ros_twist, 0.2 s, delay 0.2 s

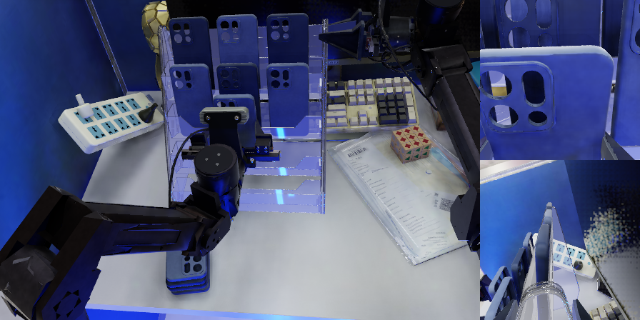R 578 -32 301, 6 100 5, 95 -5 -30, 41. L 460 131 197, 100 -4 -6, -4 -100 -1, 71. Camera -121 2 766, 65 15 -74, 9 -99 -12

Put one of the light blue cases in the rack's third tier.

right_twist: {linear: {x: 0.000, y: 0.000, z: 0.000}, angular: {x: 0.00, y: 0.00, z: 0.00}}
right_gripper: {position: 0.026}
left_twist: {linear: {x: 0.005, y: 0.000, z: -0.061}, angular: {x: 0.04, y: 0.15, z: 0.02}}
left_gripper: {position: 0.058}
